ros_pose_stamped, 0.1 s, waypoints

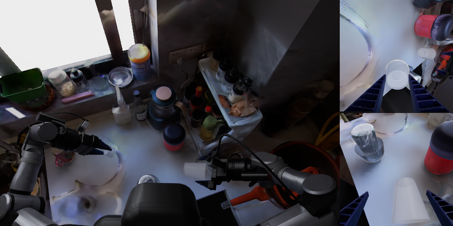R 309 -179 131, 13 81 -57, 97 -21 -8, 102. L 379 233 168, 5 -69 -72, 18 -71 68, 43. Camera 45 -33 1169, 47 -1 -88, 1 -100 2
right_pose: {position: {x: 0.3086, y: -0.1786, z: 0.1308}, orientation: {x: -0.701, y: -0.544, z: -0.337, w: 0.316}}
right_gripper: {position: 0.1023}
left_pose: {position: {x: 0.3786, y: 0.2330, z: 0.1676}, orientation: {x: 0.924, y: 0.092, z: -0.012, w: 0.371}}
left_gripper: {position: 0.0435}

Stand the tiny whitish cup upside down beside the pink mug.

right_pose: {position: {x: 0.3198, y: -0.2319, z: 0.0981}, orientation: {x: -0.709, y: -0.601, z: -0.281, w: 0.239}}
right_gripper: {position: 0.1032}
left_pose: {position: {x: 0.4144, y: 0.2911, z: 0.1214}, orientation: {x: 0.970, y: 0.081, z: 0.016, w: 0.227}}
left_gripper: {position: 0.0288}
